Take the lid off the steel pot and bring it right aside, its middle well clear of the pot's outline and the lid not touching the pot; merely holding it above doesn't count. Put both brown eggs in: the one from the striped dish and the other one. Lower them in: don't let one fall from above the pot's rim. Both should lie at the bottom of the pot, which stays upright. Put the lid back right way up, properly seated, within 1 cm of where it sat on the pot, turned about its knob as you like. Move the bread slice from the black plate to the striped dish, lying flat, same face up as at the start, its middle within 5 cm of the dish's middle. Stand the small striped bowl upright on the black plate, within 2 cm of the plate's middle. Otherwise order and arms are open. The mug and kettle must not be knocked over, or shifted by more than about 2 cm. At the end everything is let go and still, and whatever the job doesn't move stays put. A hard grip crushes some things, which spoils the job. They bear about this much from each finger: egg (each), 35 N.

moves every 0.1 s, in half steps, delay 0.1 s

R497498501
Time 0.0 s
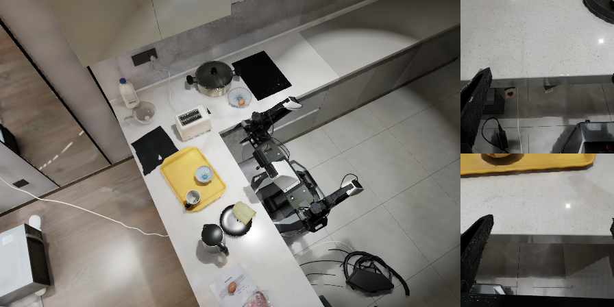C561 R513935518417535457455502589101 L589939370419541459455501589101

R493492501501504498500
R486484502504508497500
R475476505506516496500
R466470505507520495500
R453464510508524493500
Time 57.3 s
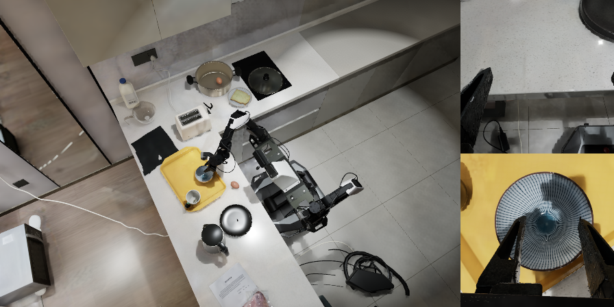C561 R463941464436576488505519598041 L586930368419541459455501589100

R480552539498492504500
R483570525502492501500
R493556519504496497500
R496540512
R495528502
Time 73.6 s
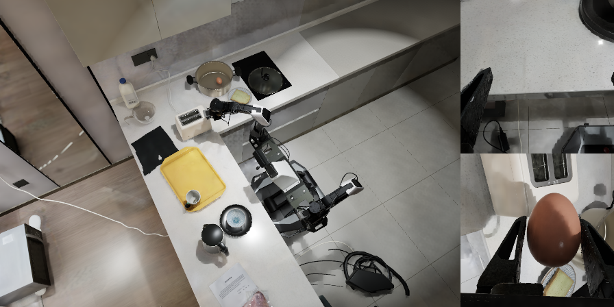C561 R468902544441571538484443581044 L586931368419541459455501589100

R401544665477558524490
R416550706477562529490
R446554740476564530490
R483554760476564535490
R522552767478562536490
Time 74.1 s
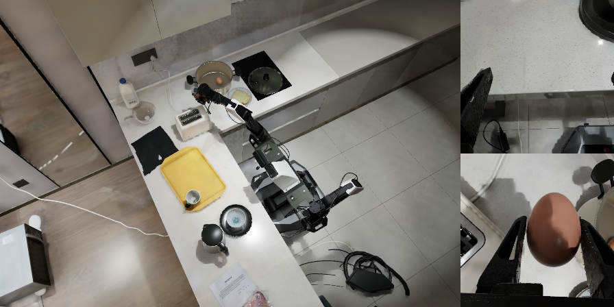C561 R448908586442563552540466585044 L586931368419541459455501589100

R557552755480556535490
R581546731482550531490
R592542692484540528490
R582530644491530522490
R558522590494518513490
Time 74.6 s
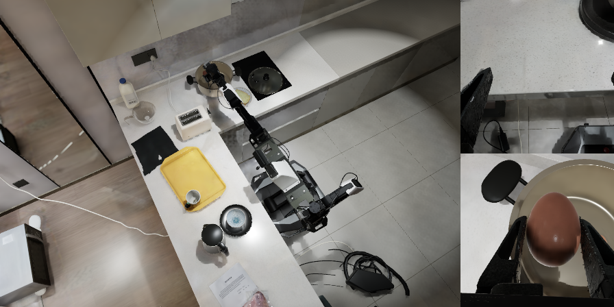C561 R462916638449555566577495564044 L586931368419541459455501589100

R526514538496506504490
R505504512
R498496504
R497496501
hold
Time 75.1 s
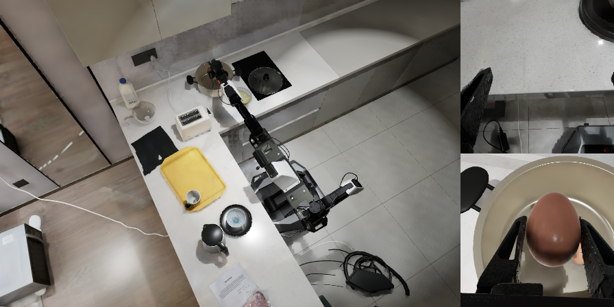C561 R467918645450555568580500559044 L586931368419541459455501589100

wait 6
R497530505496500496490
R493560510488500492490
R489582512484500487490
R487592512482500487490
R489590512484500487490
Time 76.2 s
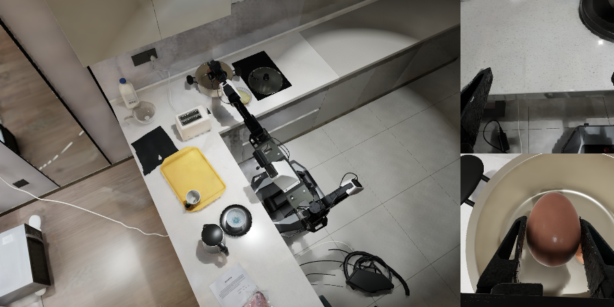C561 R466926647452560564580500560044 L586931368419541459455501589100

R491588513484500487490
R491588513484500487490
R489586512484500487490
R490588511483500485490
R490590511483500485490
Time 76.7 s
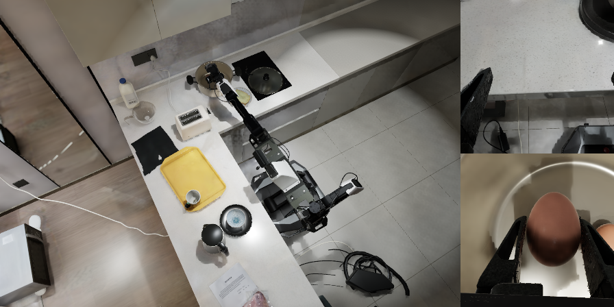C561 R463944650458572555580501560044 L586931368419541459455501589100

R490590511484500487490
R496572509488500489490
R500556504491500491490
R502532501496502496514
R498512499499500497514
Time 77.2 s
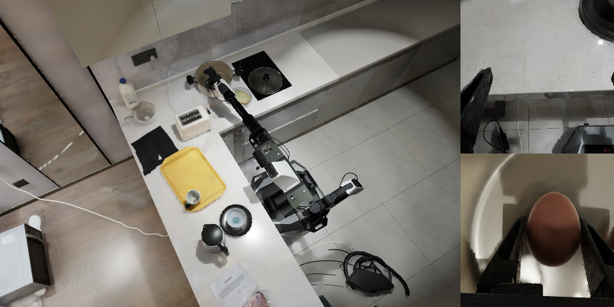C561 R462960652464580548580501560045 L586931368419541459455501589100

R498504499501498498510
R499504497
R500506496
R500506496
R501490494502500501500
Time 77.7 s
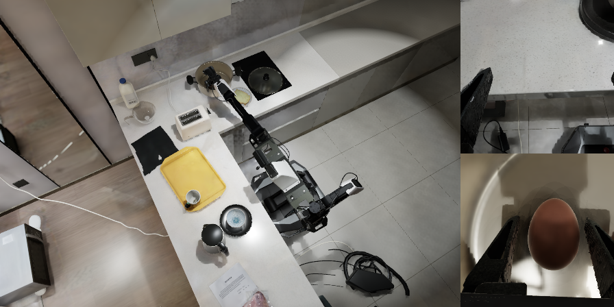C561 R461960653464580548580500560056 L586931368419541459455501589100

R503472495505500503500
R504424493513500509509
R505386489520500514509
R508362488524500519513
R506358487526500520509
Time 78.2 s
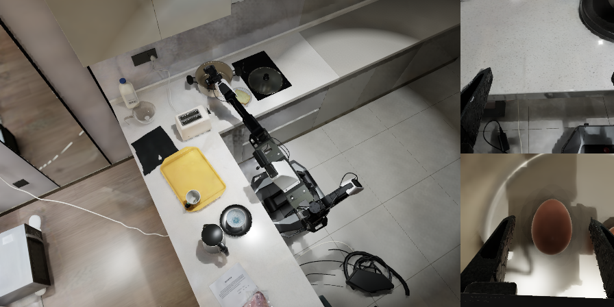C561 R462948651460574554580500560065 L586931368419541459455501589100

R505360485524500519513
R506362483524500519509
R504410488516500513505
R502458492506498505500
R502492496
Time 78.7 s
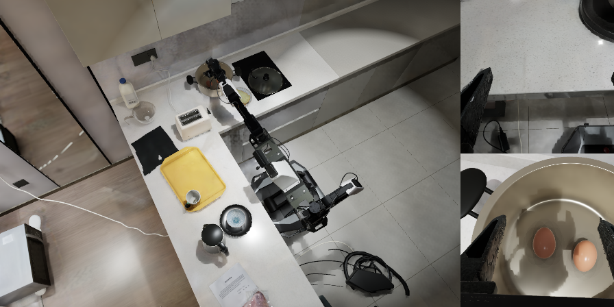C561 R463920649451557566580499560079 L586931368419541459455501589100

R503504499
hold
hold
R532504503500508500500
R563506505502514501500
R576506505504516502500
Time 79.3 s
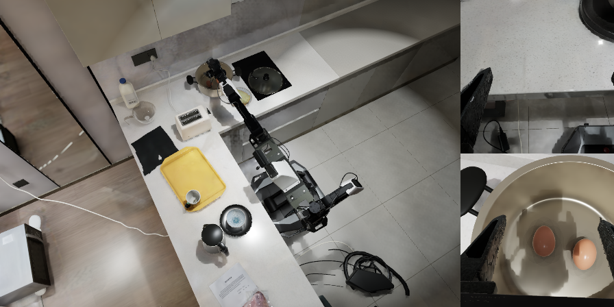C561 R466922649452558566581500559079 L586931368419541459455501589100

R574500504505516503500
R573498501505518503500
R578500501504518502500
R580502500504518502500
R575500502504518502500
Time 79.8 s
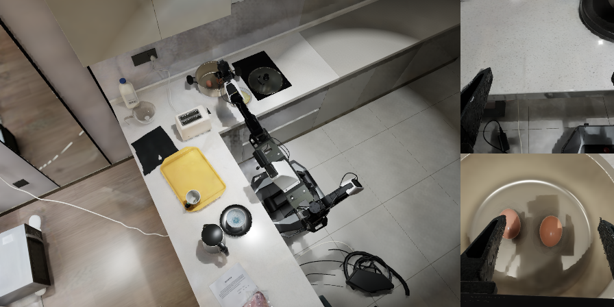C561 R485924650461556573588500547079 L586931368419541459455501589100

R576502500504518502500
R576504500506516501500
R574506499504516500500
R574508499504518502500
R576506500504518502500
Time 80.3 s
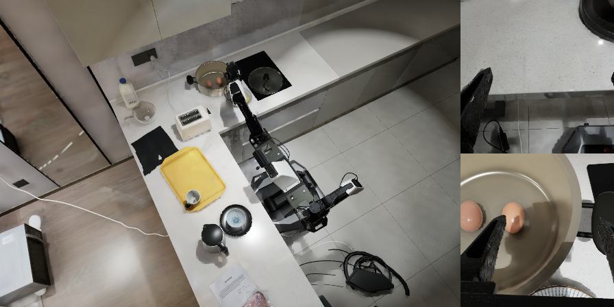C561 R502926650471553579594500534079 L586931368419541459455501589100

R579508499504518502500
R581508498504518500500
R580510498504518500500
R580512498504520500500
R579514499504518500500
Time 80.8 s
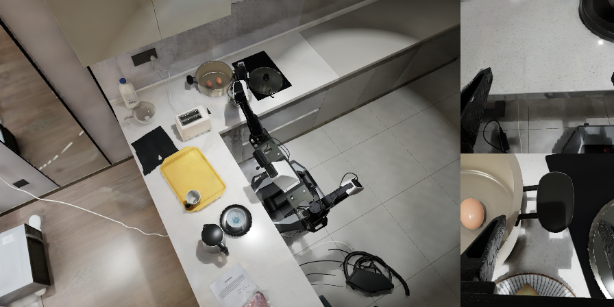C561 R520928650482550585598500520079 L586931368419541459455501589100

R581516498502518501500
R581518498502518501500
R581518498503520499500
R581518498503520499500
R580520498502518501500
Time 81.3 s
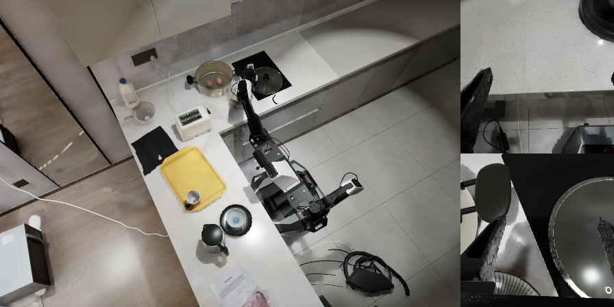C561 R539931650495547588600500506079 L586931368419541459455501589100

R582520497502518501500
R582522497503518499500
R577520498501518498500
R551516497500512500500
R541512498500510500500
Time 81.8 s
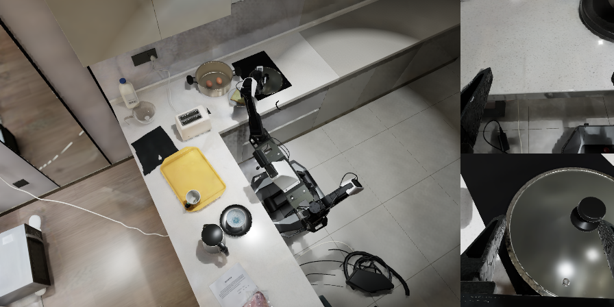C561 R556934650506545589600500493079 L586931368419541459455501589100

R539512497500510500500
R541510498500510500500
R535510497500508500500
R528508498503506499500
R523506498501506498500
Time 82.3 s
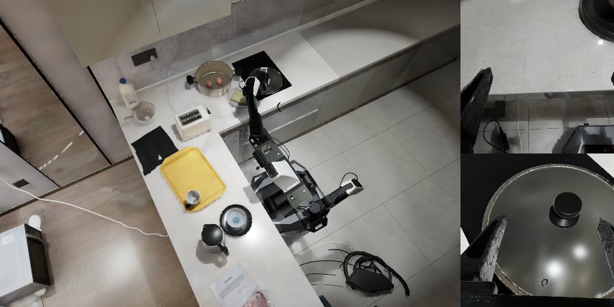C561 R564936650512544589599500487079 L586931368419541459455501589100

R521506499
R519504498500504500500
R518504500502504501500
R518504500502504501500
R512504499
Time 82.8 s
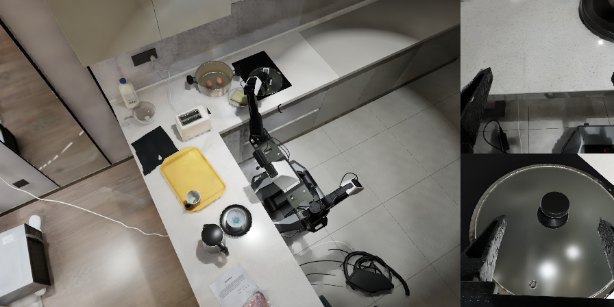C561 R568937650514543589599500484079 L586931368419541459455501589100

R507502499
hold
hold
R508520520503502499491
R515540541504502497491
R516556548501502498494
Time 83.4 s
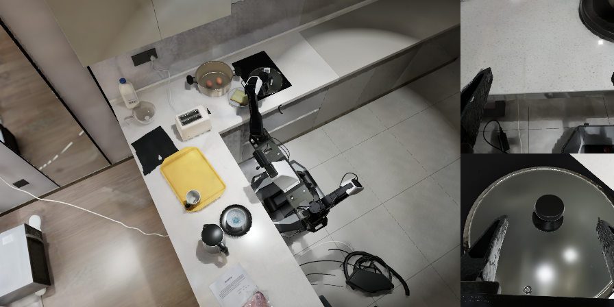C561 R570938652516541590599500483074 L586931368419541459455501589100

R513562554500502500493
R513560558500502500493
R513560563
R510546543
R507532526
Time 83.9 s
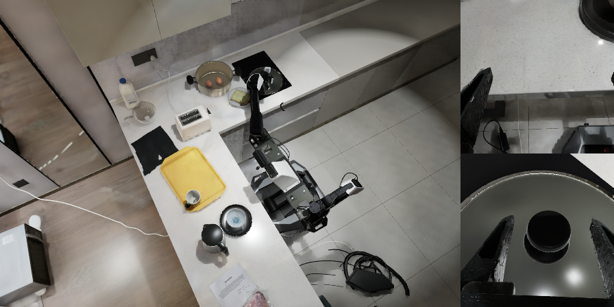C561 R573949665517540590598500482065 L586931368419541459455501589100

R505522521
R501508516502500501460
R498504508502500501460
R499502502500500500460
R500502500500500500460
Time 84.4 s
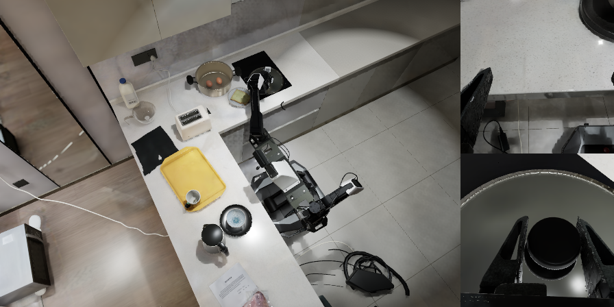C561 R574952668517540590598500482041 L586931368419541459455501589100

R500502500500500500460
R500502500500500500460
R500486500
R500470500
R499436502
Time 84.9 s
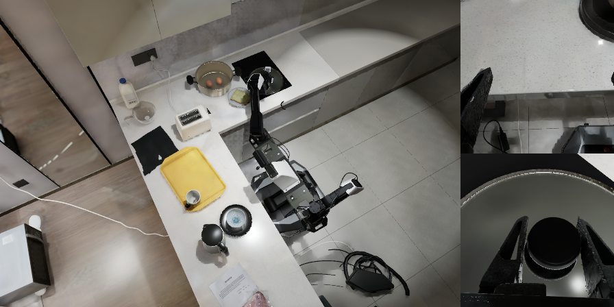C561 R574952668517541590598500481041 L586931368419541459455501589100

R499402502
R498370508510498498490
R494340517518496496490
R490364520521496493490
R492404516521496493490
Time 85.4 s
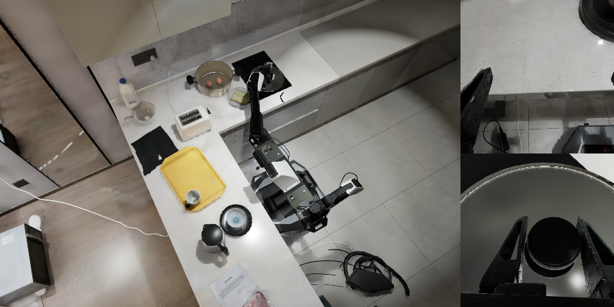C561 R574941666517549586598501480041 L586931368419541459455501589100

R495444511516496495490
R498460508513498497490
R497458510513498497490
R497456510513498496490
R496460509511498496490
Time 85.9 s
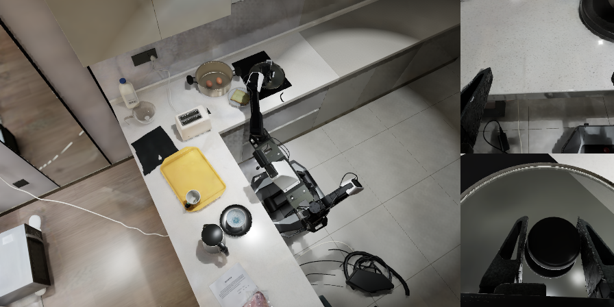C561 R574936667517546587598501481041 L586931368419541459455501589100

R497470505508498497490
R498484504
R502496501
hold
hold
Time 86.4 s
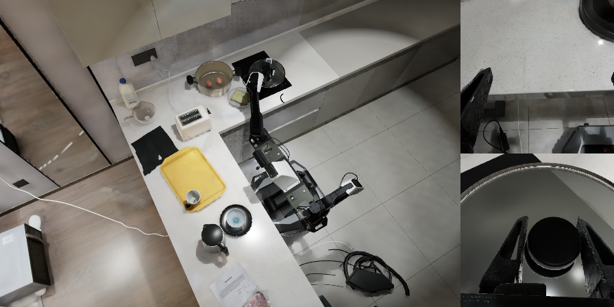C561 R573932668517542589598500482041 L586931368419541459455501589100

R472462493500486500490
R443424485500472500490
R425412485504470500490
R424420491510476498490
R426450492504478500490
R420476489498480499490
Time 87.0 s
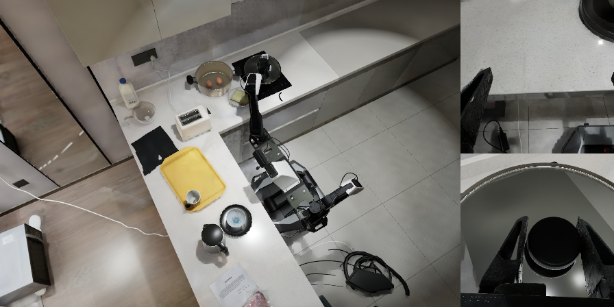C561 R561919666500541591600500500041 L586931368419541459455501589100

R420484491498480499490
R421482492500482500490
R419484493500482500490
R417490492500484500490
R419494493500484500490
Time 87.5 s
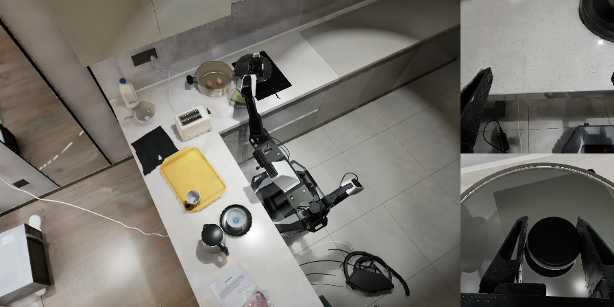C561 R544915664487541590599500514041 L586931368419541459455501589100

R419496493500484500490
R419498493500484500490
R420498493500484500490
R420498493499486502490
R419500493499486502490
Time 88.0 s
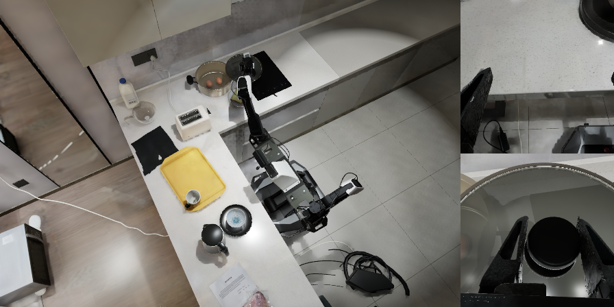C561 R525914663476541588596500527041 L586931368419541459455501589100

R423502493500486500490
R423502493498488499490
R422502494498488499490
R421500492500488500490
R421502492500488500490
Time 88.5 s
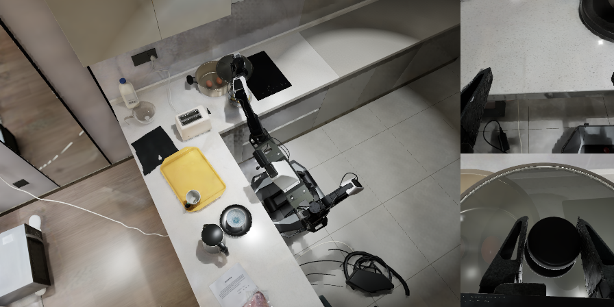C561 R507914661467541585593500537041 L586931368419541459455501589100

R423504493500488500490
R425504494500488500490
R425504494498488499490
R425506494498490499490
R428506495497490501490
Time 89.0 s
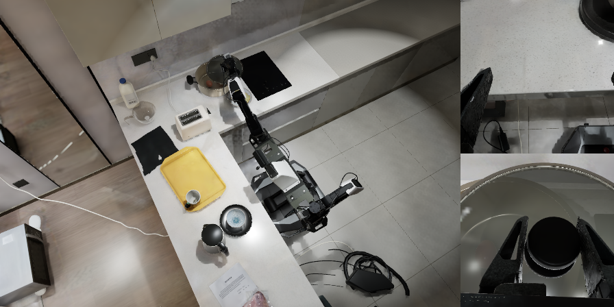C561 R489914660459541581589499546041 L586931368419541459455501589100

R454508497497494501490
R467508499498496499490
R469508500498496499490
R465508498
R468506497498496499490
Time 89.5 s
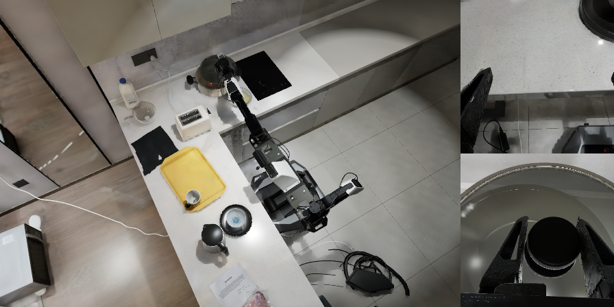C561 R478914659454541579586500551041 L586931368419541459455501589100

R476506499498496499490
R482506500
R485506499
R483506498498498499490
R483506498
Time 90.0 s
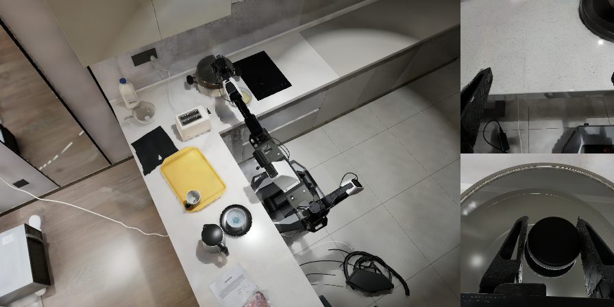C561 R473914658452541578585499553041 L586931368419541459455501589100

R485506499
R491506500
R497506501
R499506502
R500506500
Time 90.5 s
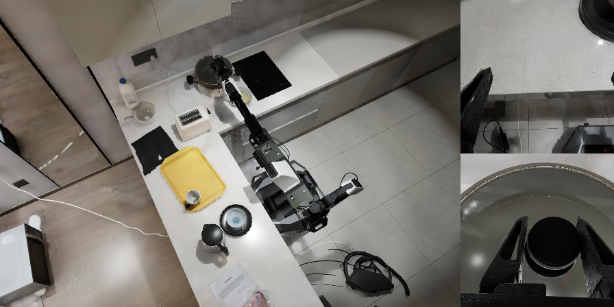C561 R471914658451541577584499554041 L586931368419541459455501589100

R500506500
R500504500
R502504501
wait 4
R496528498
R494556495
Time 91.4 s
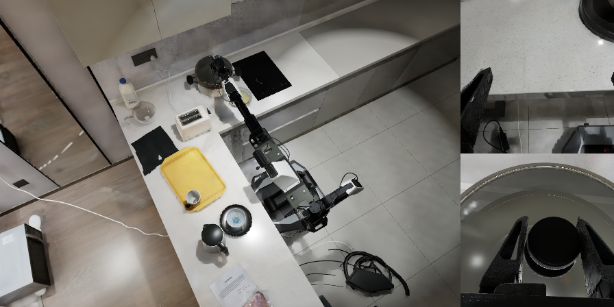C561 R471915658452541577585499553041 L586931368419541459455501589100

R497562487
R505552485
R506530492
R501518498
R497516501
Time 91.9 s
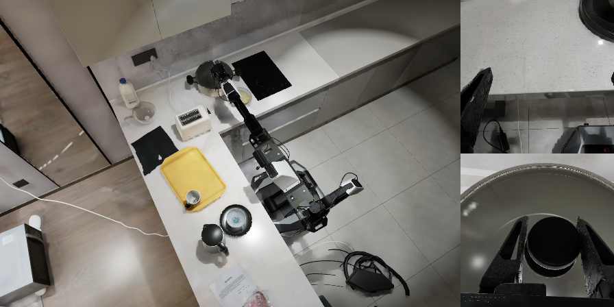C561 R471925656452542577585500553041 L586931368419541459455501589100

R497522501
R499524502
R499522502
R498520499496498498524
R499518497496498498524
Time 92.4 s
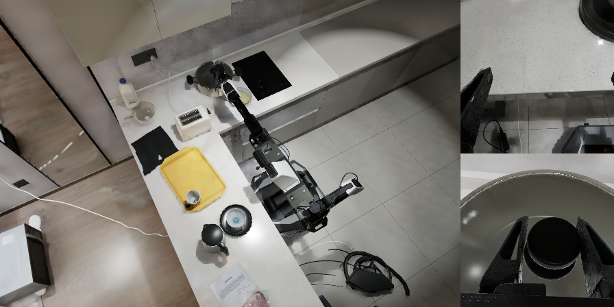C561 R470926657451540578585500553042 L586931368419541459455501589100

R501520498496498498520
R508534497491502496500
R510540498489502495500
R510532498491502496500
R507522499495500497500
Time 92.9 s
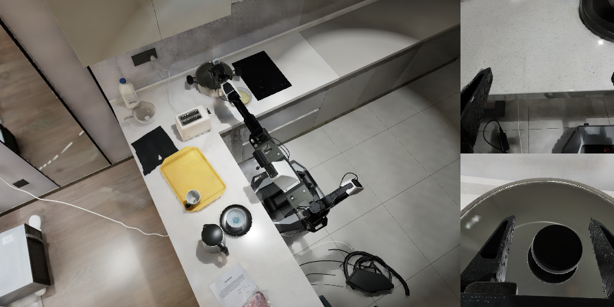C561 R470924657450538578584499554063 L586931368419541459455501589100

R518480478496500498505
R530440454496500498505
R538408438498500499516
R535392430502498501514
R539400423498500499522
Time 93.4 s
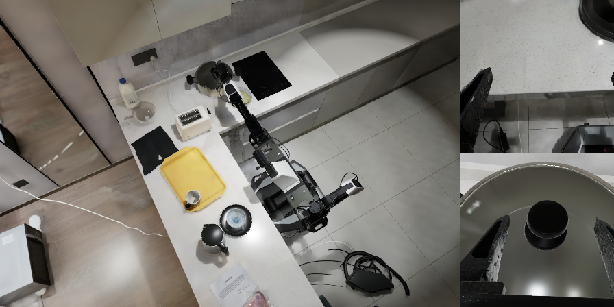C561 R476919649452544576584500554076 L586931368419541459455501589100

R541406422497500496516
R523434449501498498509
R504458479
R497484496
hold
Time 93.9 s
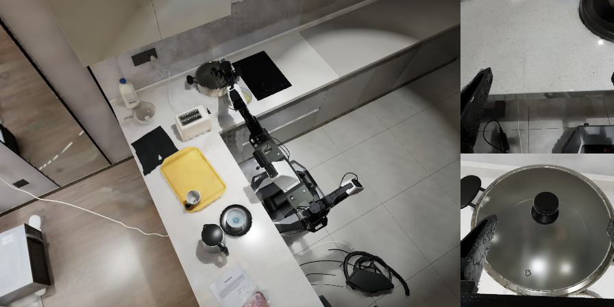C561 R482905638453546575584500554095 L586931368419541459455501589100

hold
R496498498
hold
hold
hold
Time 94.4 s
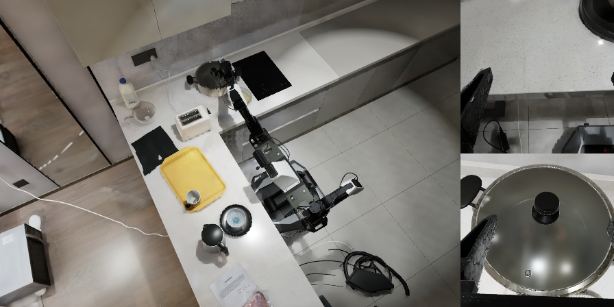C561 R482905638452546575584500554095 L586931368419541459455501589100

hold
hold
hold
hold
hold
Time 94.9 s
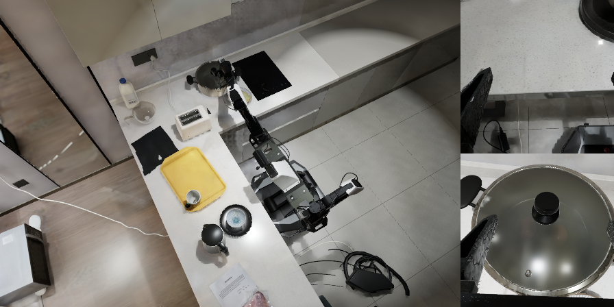C561 R482905638452546575584500554095 L586931368419541459455501589100

hold
hold
hold
hold
hold
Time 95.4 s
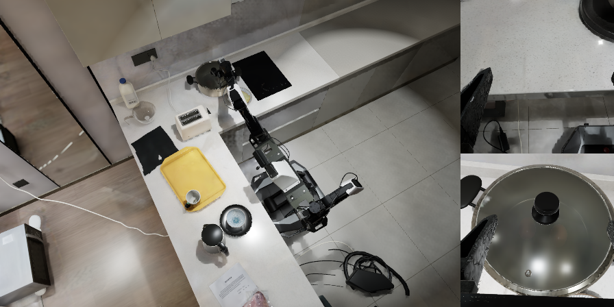C561 R482905638452546575584500554095 L586931368419541459455501589100

done
